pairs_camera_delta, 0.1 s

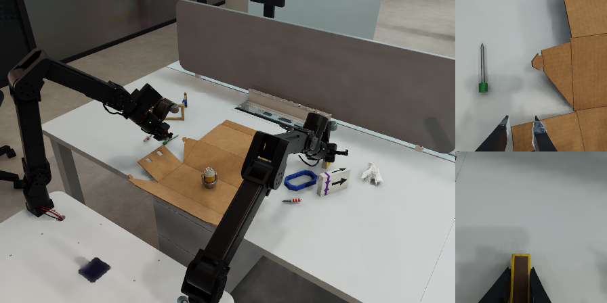R 333 15 1373, 54 20 82, 82 11 -56, 17. L -207 -51 1374, 40 39 83, 72 43 -55, 22. Camera 833, 0 -82 -57

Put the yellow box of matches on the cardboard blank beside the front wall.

R: position x=+0 y=-3 z=+0 grip=-6 | L: position x=-14 y=-5 z=+24 rotation rx=+2.1 ry=-0.9 rz=-4.5 grip=-1
